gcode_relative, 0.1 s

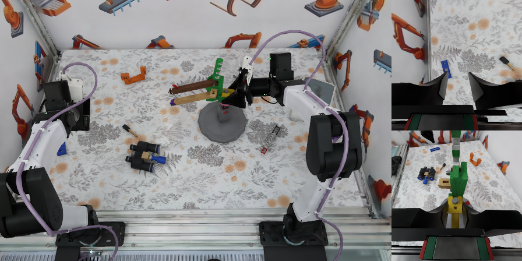R 405 -110 164, 18 94 -29, 98 -19 -1, 34. L 332 387 117, 63 22 -75, 8 -97 -22, 55. Camera -177 -3 948, 50 -1 -87, 0 -100 1

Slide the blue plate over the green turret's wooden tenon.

T1 G91 G1 X0.0 Y0.0 Z0.0 A0.0 B0.0 C0.0 S0.0
T2 G91 G1 X-3.7 Y10.1 Z-3.1 A-1.2 B0.7 C2.0 S55.5
